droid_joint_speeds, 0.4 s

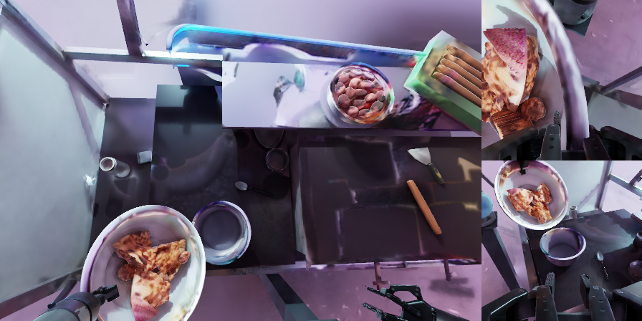R joints -115 -58 -132 -86 140 83, 251 -350 413, 27 72 -64, 94 -35 0, 34. L joints -70 -57 -128 -83 103 0, 275 333 366, -5 23 -97, -35 91 23, 17. Camera 473 18 993, 22 -8 -97, -2 -100 8

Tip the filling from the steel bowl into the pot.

[0.00, 0.00, 0.00, 0.00, 0.00, 0.00, 0.62, -0.30, -0.19, 0.15, -0.05, 0.18, -0.31, 1.00]
